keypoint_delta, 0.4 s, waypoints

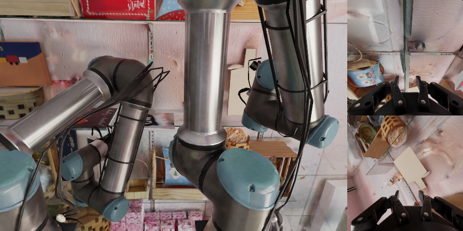R 359 168 826, 36 21 91, -76 -50 41, 62. L -161 411 828, 49 1 87, 0 -100 1, 54. Camera 418, 1 38 93, 100 -2 0

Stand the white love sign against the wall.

R500500500497498502503502498 L515499528500510499501488500
